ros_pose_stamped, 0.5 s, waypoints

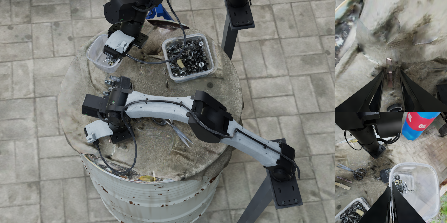R 426 -46 207, 41 39 -82, 81 -58 13, 3. L 468 115 16, 9 0 -100, 22 -98 2, 36. Camera 409 686 1533, -6 -38 -92, -99 16 0
right_pose: {position: {x: 0.4265, y: -0.0461, z: 0.2072}, orientation: {x: -0.840, y: -0.454, z: -0.287, w: 0.077}}
right_gripper: {position: 0.0028}
left_pose: {position: {x: 0.4676, y: 0.1147, z: 0.0158}, orientation: {x: 0.993, y: 0.110, z: 0.045, w: 0.004}}
left_gripper: {position: 0.0359}

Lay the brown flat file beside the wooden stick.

right_gripper: {position: 0.0000}
left_pose: {position: {x: 0.4637, y: 0.1173, z: 0.0102}, orientation: {x: 0.993, y: 0.110, z: 0.039, w: -0.004}}
left_gripper: {position: 0.0000}
